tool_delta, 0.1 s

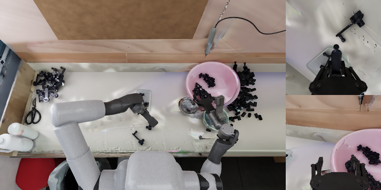R 365 930 400, -28 26 92, 96 2 28, 72. L 27 1024 335, 22 95 21, -74 30 -61, 23. Camera 1126, 2 92 39, 100 -2 0

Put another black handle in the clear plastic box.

L485481506498506517477
